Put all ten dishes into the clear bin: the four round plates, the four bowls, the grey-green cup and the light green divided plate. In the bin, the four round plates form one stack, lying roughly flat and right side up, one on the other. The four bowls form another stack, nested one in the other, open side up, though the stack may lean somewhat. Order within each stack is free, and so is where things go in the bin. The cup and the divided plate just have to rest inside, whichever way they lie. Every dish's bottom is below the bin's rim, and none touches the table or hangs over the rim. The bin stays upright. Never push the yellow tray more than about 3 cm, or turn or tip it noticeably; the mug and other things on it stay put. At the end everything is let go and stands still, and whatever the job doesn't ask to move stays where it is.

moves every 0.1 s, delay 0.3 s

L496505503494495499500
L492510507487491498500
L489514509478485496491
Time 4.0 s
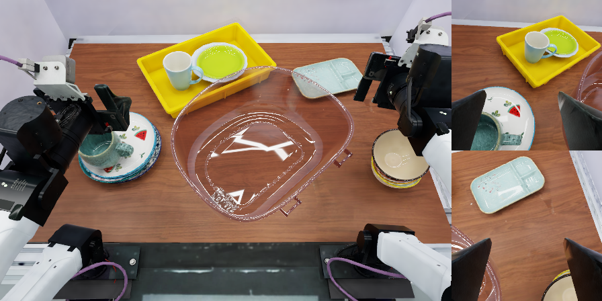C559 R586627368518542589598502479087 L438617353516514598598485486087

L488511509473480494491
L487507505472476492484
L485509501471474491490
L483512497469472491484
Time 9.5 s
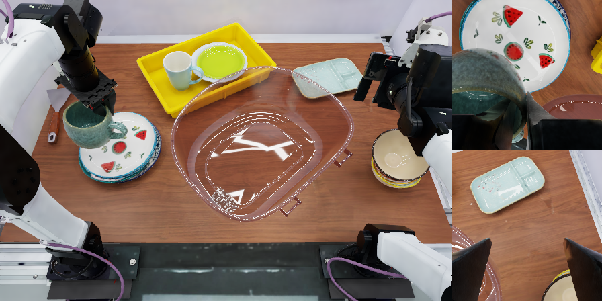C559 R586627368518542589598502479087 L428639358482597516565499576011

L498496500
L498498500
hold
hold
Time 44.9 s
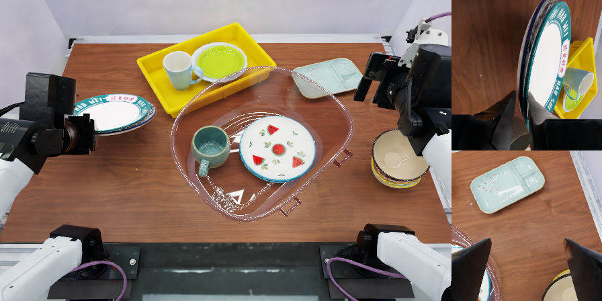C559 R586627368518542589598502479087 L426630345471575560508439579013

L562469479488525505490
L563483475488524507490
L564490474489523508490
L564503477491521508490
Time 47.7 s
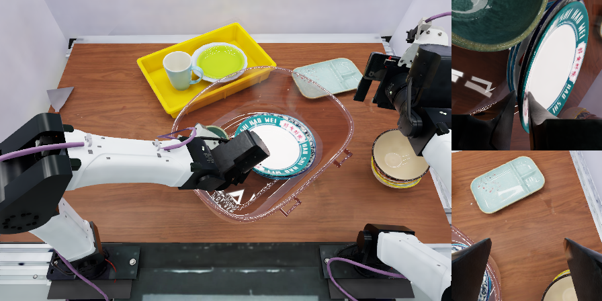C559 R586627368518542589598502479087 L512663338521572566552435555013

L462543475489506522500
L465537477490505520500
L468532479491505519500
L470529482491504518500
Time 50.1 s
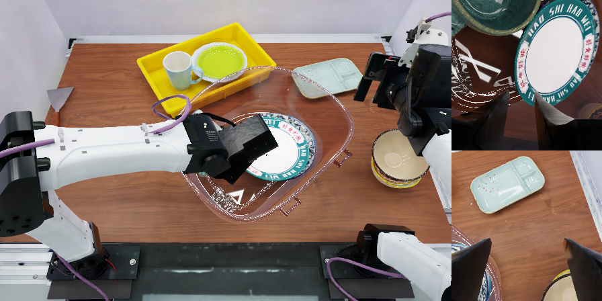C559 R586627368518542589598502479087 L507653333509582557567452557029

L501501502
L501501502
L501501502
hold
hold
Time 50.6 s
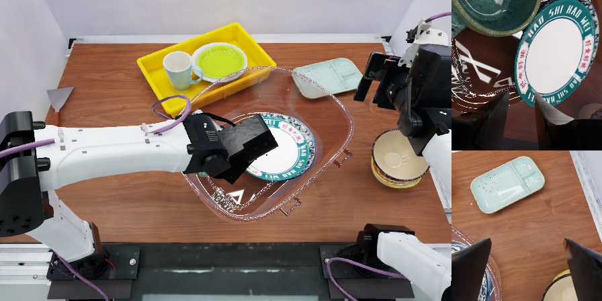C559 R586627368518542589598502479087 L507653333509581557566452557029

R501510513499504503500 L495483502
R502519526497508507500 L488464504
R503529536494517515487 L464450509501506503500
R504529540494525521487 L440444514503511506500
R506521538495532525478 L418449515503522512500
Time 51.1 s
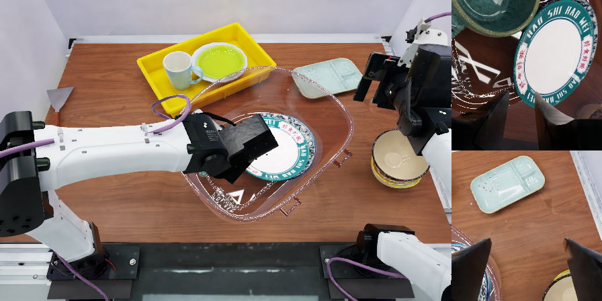C559 R586630369518545588598504478087 L507651333509581558566451557029

R507513536497536527487 L413458510502532516500
R507515531494538528479 L413475504500539522500
R506524525491538529487 L415487499497543525500
R506531522488538530479 L418495497495538524500
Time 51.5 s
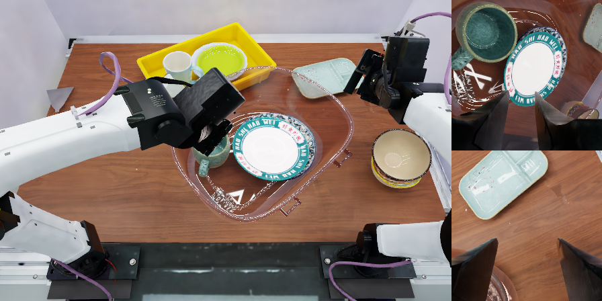C559 R586642382525559577588520456062 L488628343514575565569445548029

R506534520486538530487 L419496496493531522500
R506537525486537528481 L422492496493517516500
R508540529486536527489 L423487498494506511500
R507543521489526520492 L430488498496503506500
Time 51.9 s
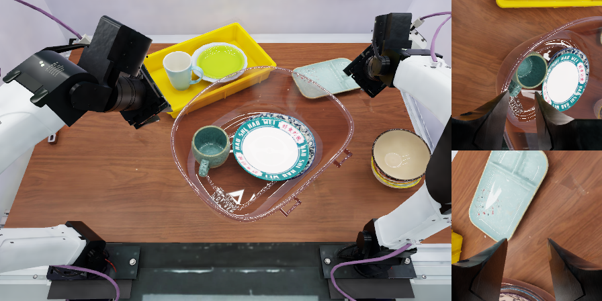C559 R585649393528573562562536430038 L458622348511578561587463532029

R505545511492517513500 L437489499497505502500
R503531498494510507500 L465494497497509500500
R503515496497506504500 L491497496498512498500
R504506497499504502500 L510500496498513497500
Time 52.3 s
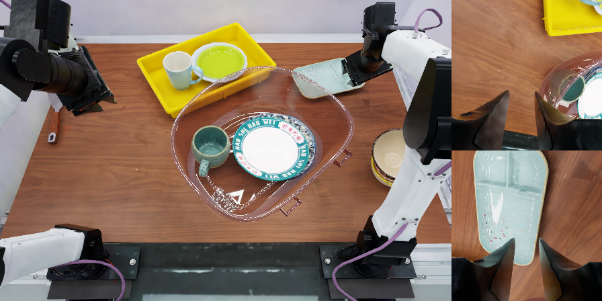C559 R587662404527584547533537413028 L430618351497581559588474540029

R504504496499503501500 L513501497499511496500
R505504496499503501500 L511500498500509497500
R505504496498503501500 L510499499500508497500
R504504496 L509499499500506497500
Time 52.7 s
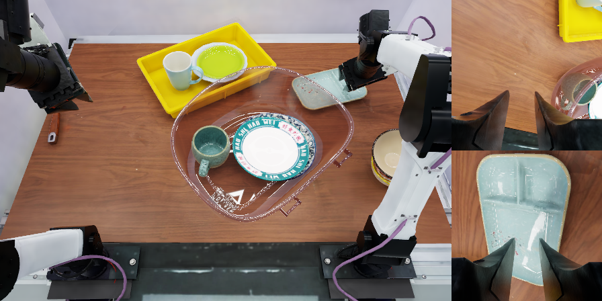C559 R586665404526585545530537412028 L425617350498582557589475538029

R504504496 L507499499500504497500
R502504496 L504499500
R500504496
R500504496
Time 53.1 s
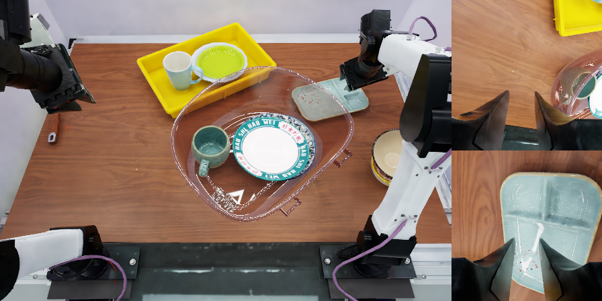C559 R587665404526585545528538412028 L427617350503582557591474533029

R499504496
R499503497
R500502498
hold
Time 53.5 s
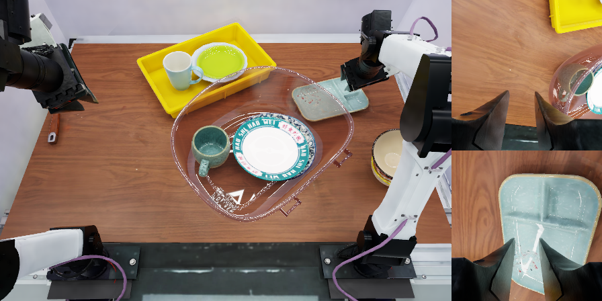C559 R588665403526586544527537411028 L428617350506582557591472531029

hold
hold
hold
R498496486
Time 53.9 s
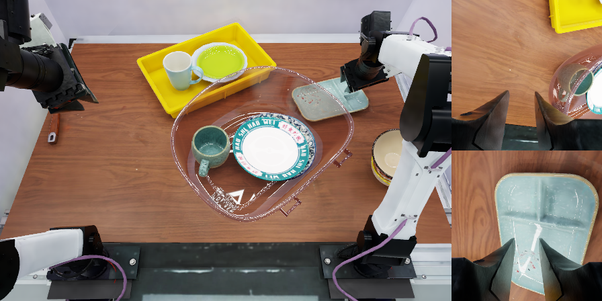C559 R588666403526586543527536411028 L428617350506582557591472531029

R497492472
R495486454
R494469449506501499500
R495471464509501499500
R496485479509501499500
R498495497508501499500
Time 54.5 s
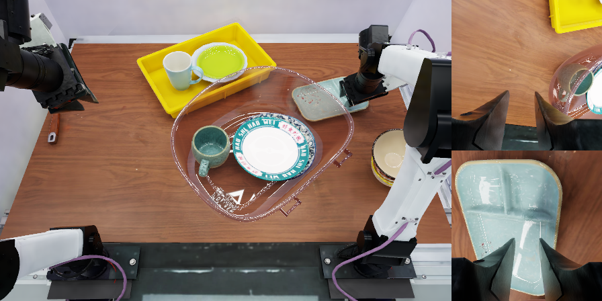C559 R586669388526590536527529408028 L428617350506582557591472531029

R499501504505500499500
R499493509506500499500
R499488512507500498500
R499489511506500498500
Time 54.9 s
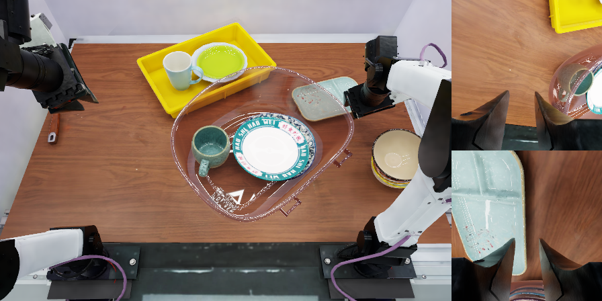C559 R586668379526589537526531408028 L428617350506582557591472531029

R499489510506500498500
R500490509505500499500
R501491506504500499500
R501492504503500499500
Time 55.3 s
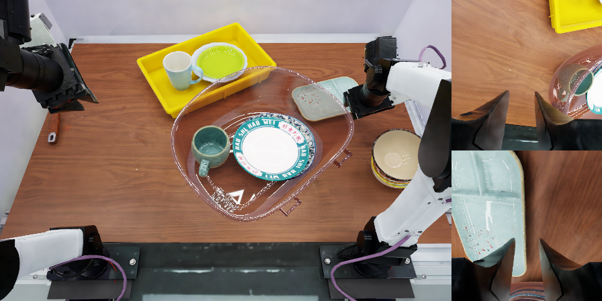C559 R586667381526588539526533409028 L428617350506582557591472531029

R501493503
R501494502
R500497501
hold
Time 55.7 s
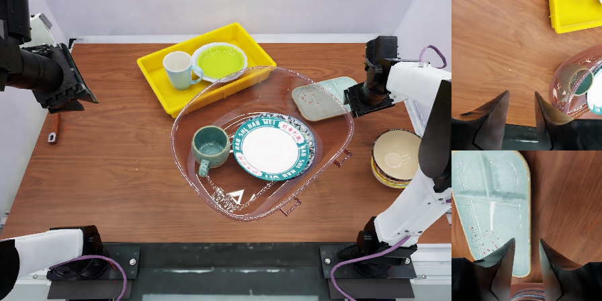C559 R586666382527587542526535410028 L428617350506582557591472531029

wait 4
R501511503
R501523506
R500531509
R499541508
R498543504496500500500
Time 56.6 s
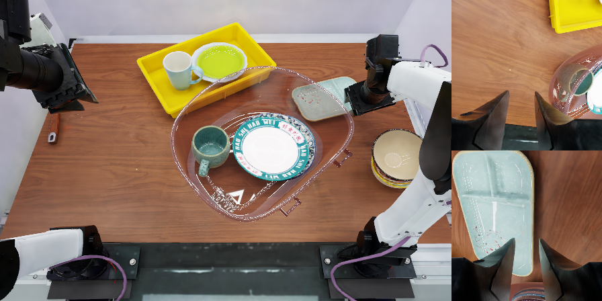C559 R586665384527585544526538411028 L428617350506582557591472531029

R498538502497500500500
R499527500
R500520498
R499521495496500501500
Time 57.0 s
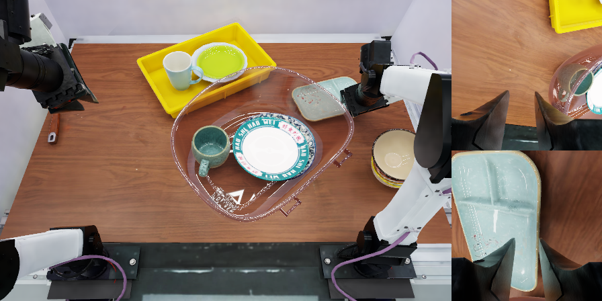C559 R586673387527585544526538411028 L428617350506582557591472531029

R499521493495500501500
R499521493495500501472
R499522493495500501472
R498519493496500501483
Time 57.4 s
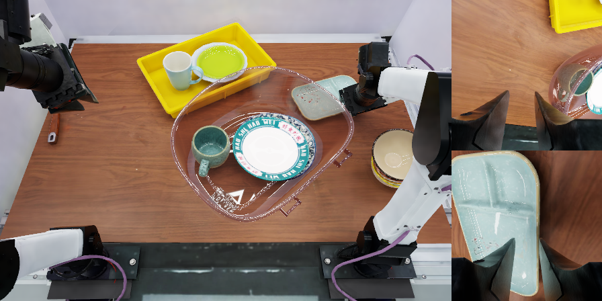C559 R586672388528584546526540412028 L428617350506582557591472531029

R498515493496500501500
R498515491495500501500
R498515490495500501500
R497499493495499501500
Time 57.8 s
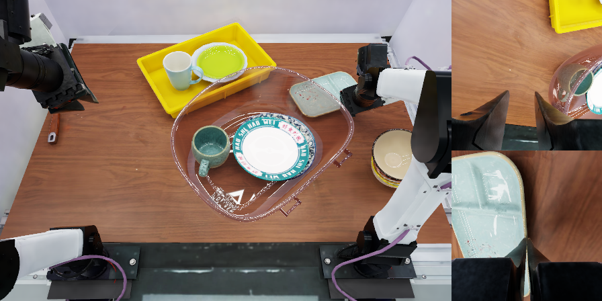C559 R586674389528584547526540412000 L428617350506582557591472531029

R496482496495499501500
R494463502494499501500
R493446508495499501500
R492434517
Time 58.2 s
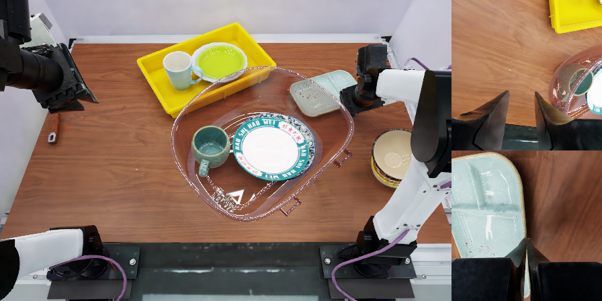C559 R586674389528584546526540412000 L428617350506582557591472531029

R493435516
R495458504496500500500
R498480494494501500500
R500495487493501500500
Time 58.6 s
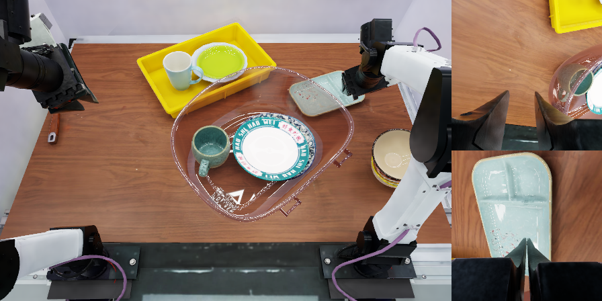C559 R584657397527584547527541413000 L428617350506582557591472531029

R501496490495501500500
R501491496
R502487499
R502487501
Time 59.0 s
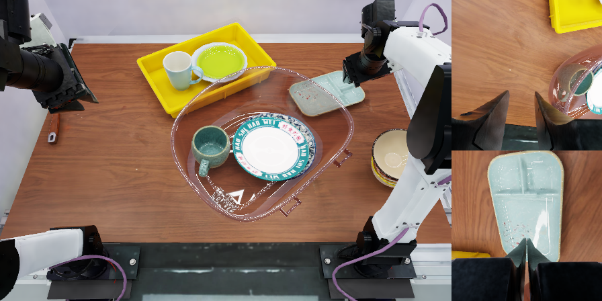C559 R583655395527587542526536410000 L428617350506582557591472531029

R502490501
R501493500
R501494500
R501495500
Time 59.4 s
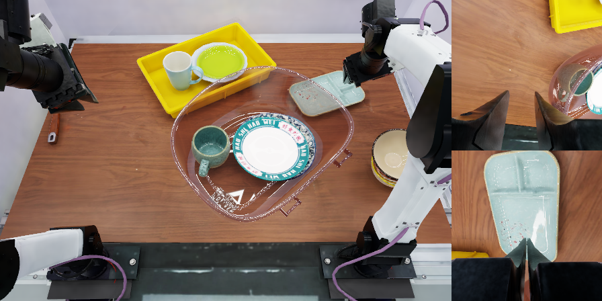C559 R583653395527587542526535410000 L428617350506582557591472531029

R501495501
R501495501
R500495501
R500495501
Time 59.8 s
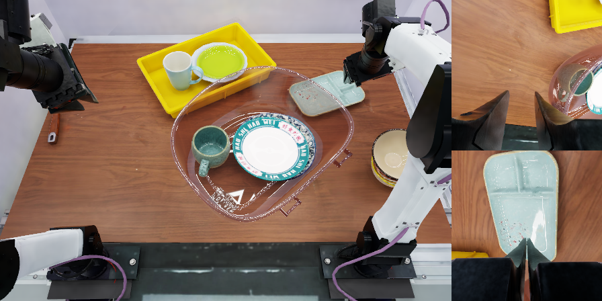C559 R583653395527587541526534410000 L428617350506582557591472531029

R500497501
hold
hold
hold
hold
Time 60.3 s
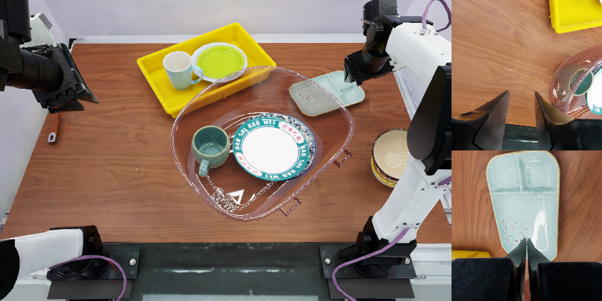C559 R583652395527587542526536410000 L428617350506582557591472531029

R501508496503498502500
R503516490506496504500
R504530482511493508523
R506539480515489512523
R504538491515490511520
R500532504514490508500
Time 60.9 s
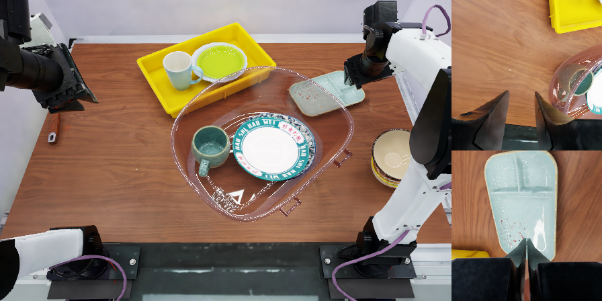C559 R583656391525586545526539412002 L428617350506582557591472531029

R494515515512491505500
R493507514509492503500
R495506509505494502500
R496509503502495502500
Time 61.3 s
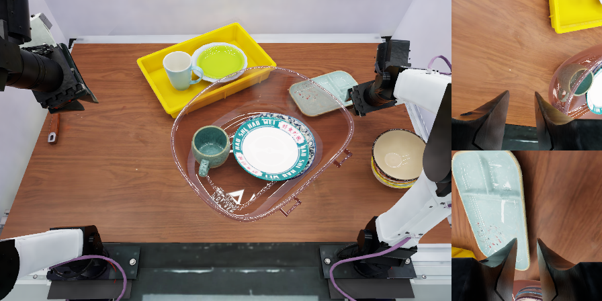C559 R586666386517582554526549417023 L428617350506582557591472531029

R497512498499495502500
R497514496498496502500
R498513496498496502500
R499511497498498501500
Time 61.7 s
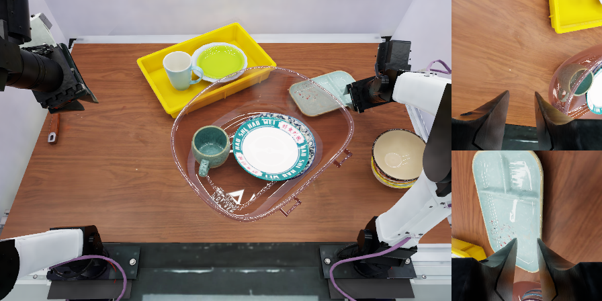C559 R585664389515579559527554421023 L428617350506582557591472531029

R499507499
R500503500
hold
hold
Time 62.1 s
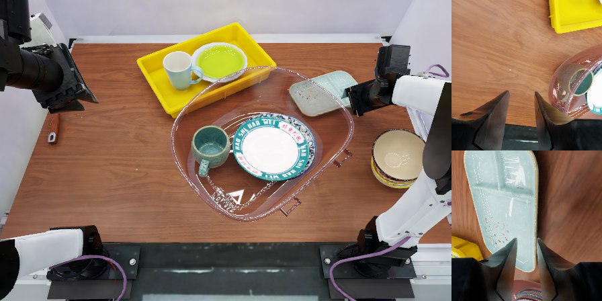C559 R584667388512580558529553421023 L428617350506582557591472531029

hold
R498511503
R497523506500502500500
R495530510
R493531512
R494521514
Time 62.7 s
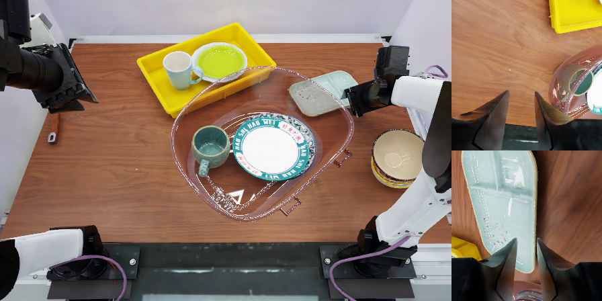C559 R585669389512580559529554421023 L428617350506582557591472531029

R494513516503502499500
R497508510502502499500
R498507505
R500500500500500500500
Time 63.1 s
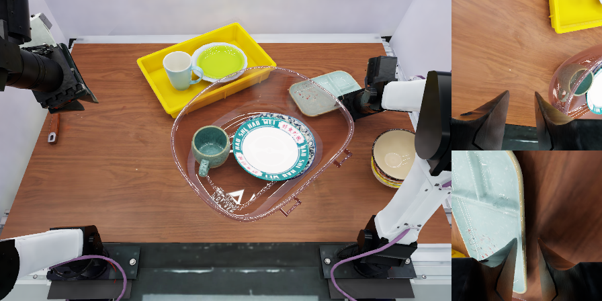C559 R584678392511580559529554421023 L428617350506582557591472531029

hold
R502500498
hold
hold
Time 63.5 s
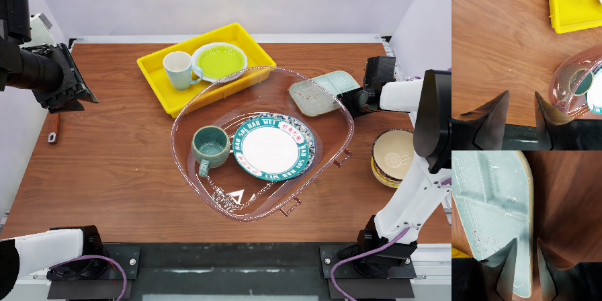C559 R583678393511579560529555422022 L428617350506582557591472531029

R499501498
hold
R499501498
hold
R499502498499500500491
R499503499499500500491
R499503499499500500479
R499502499499500500485
R500502500500500500489
R500502499500500500489
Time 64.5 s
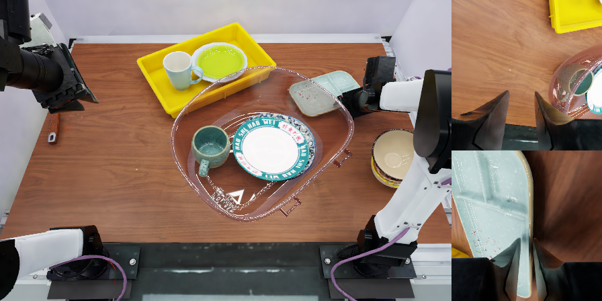C559 R583678393511579560529555422012 L428617350506582557591472531029

R500502500500500500489
R498486503
R497470506
R495451512
R494435517
R493424523
R492422525503501499492
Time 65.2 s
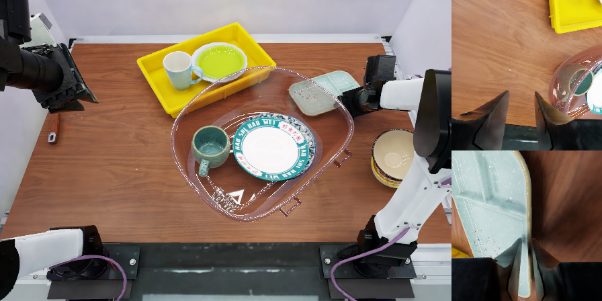C559 R583676393511581558529553420011 L428617350506582557591472531029

R493436521505501500493
R495449518507501500493
R497466512508502501493
R498473509507502501493
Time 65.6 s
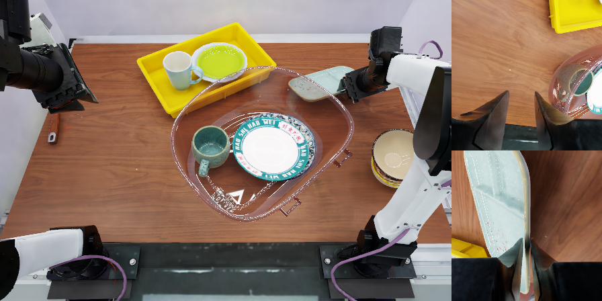C559 R582661398511584554531549418008 L428617350506582557591472531029

R499470514510502500493
R499468518511502500493
R500468519512502500493
R499470518511502500493
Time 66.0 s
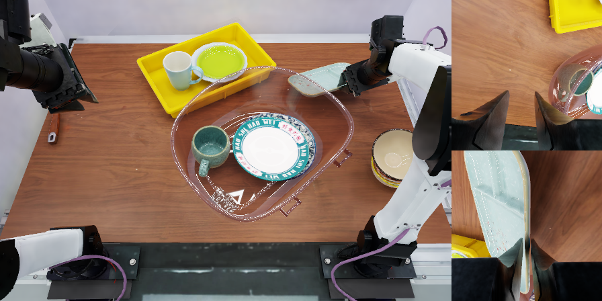C559 R581661396510586551531546417008 L428617350506582557591472531029

R500475514510501500493
R500482510507501500493
R501491507504501500493
R501498504
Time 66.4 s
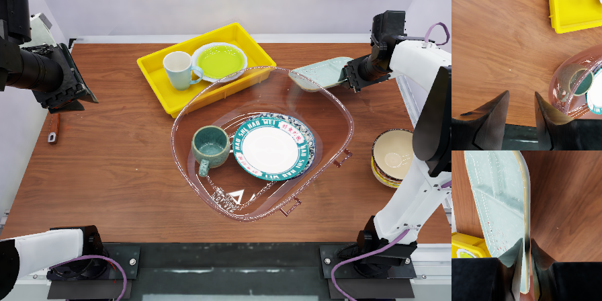C559 R581655399511582556529551419008 L428617350506582557591472531029

R500502501
R500504500
R500504499
R500504499
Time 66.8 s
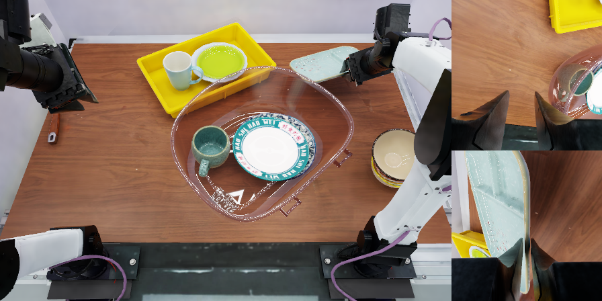C559 R581652401512580559529554421008 L428617350506582557591472531029

R500504499
R500504499
R500504499
R500504499
R500503499
R501484501
R501464502499499500493
R502437506498490498493
R502422506496481496493
R492425492492471493493
R483441473486465492493
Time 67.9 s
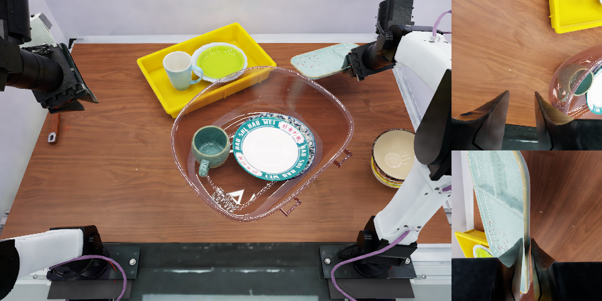C559 R581642404512578561529556423008 L428617350506582557591472531029

R471472448480459491493
R462492434476456491493
R455508427476453491493
R451512427478451491493
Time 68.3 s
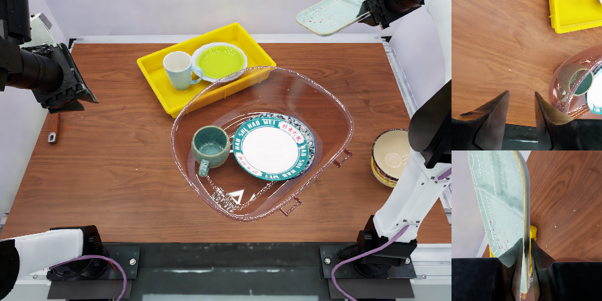C559 R579609408504572570553557438008 L428617350506582557591472531029

R448515430482449492493
R450513431485449492493
R453513433488450493493
R455514431490450494493
